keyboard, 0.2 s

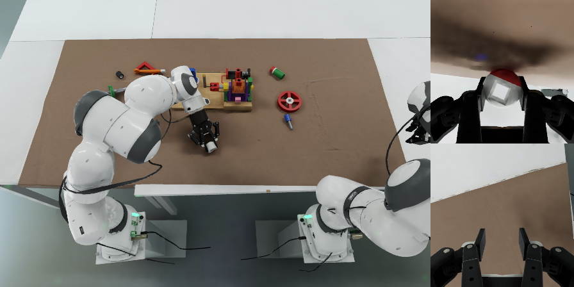R 710 907 446, 1 100 0, -29 1 -96, 47. L -38 1028 457, 36 53 -76, 88 7 47, 41. Camera 1049, -2 91 42, 100 2 0

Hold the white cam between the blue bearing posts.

L> x40
